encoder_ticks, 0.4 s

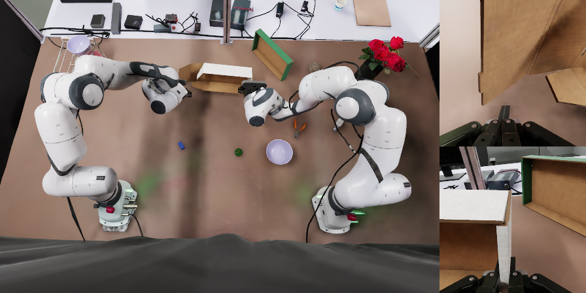R joints 9 45 34 -110 -131 126 141, 619 -120 74, 88 5 -47, 1 -100 -7, 10. L joints 3 40 -29 -116 145 155 -145, 603 240 20, 70 -20 -69, -18 -98 11, 0. Camera -147 4 1219, 32 2 -95, 3 -100 -1
2145,2565,2440,796,557,3479,3647,10,2083,2503,1723,730,3702,3808,398,0

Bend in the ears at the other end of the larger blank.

2148,2570,2439,802,557,3476,3644,0,2090,2509,1717,734,3711,3809,394,0
